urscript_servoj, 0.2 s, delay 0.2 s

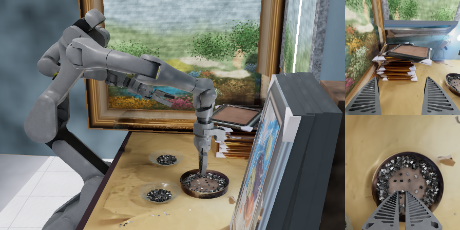R joints 37 -27 -115 -65 141 -58 -37, 521 -151 68, 0 0 -100, 29 -96 0, 14. L joints 126 -16 -6 -163 4 18 -19, 339 255 261, 93 -1 -37, -1 -100 1, 119. Camera 548 -1768 924, -9 93 -34, 99 10 0
servoj([0.6490, -0.4661, -2.0123, -1.1430, 2.4533, -1.0127, -0.6388]) # right
rq_move(226) # right
servoj([2.1946, -0.2793, -0.1133, -2.8415, 0.0677, 0.3090, -0.3240]) # left
rq_move(3) # left

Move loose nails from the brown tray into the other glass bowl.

servoj([0.6919, -0.6888, -2.0396, -1.4651, 2.4660, -0.9103, -0.7308]) # right
rq_move(231) # right
